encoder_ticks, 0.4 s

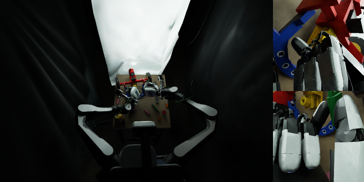R joints -25 -69 78 -91 38 -69, 547 -69 107, 51 2 -86, 16 -98 7, 11, tips 49 86 58, 51 50 63, 27 74 -2, 39 71 -18, 48 69 -36. L joints 32 -80 59 106 42 1, 500 99 31, 28 18 -94, 80 -58 13, 26, tips 33 -105 64, 36 -43 72, 25 -74 9, 40 -72 -4, 57 -69 -15. Camera -100 38 1163, 49 -1 -87, 1 -100 1
1762,1263,2937,1013,2475,1267,11,49,86,58,51,50,63,27,74,-2,39,71,-18,48,69,-36,2407,1137,2720,3249,2524,2061,26,33,-105,64,36,-43,72,25,-74,9,40,-72,-4,57,-69,-15

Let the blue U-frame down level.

1762,1263,2937,1013,2475,1267,0,49,86,58,51,50,64,27,74,-2,39,71,-18,48,69,-36,2426,1121,2746,3279,2514,2030,31,33,-104,64,36,-44,72,25,-74,9,40,-72,-4,57,-69,-15
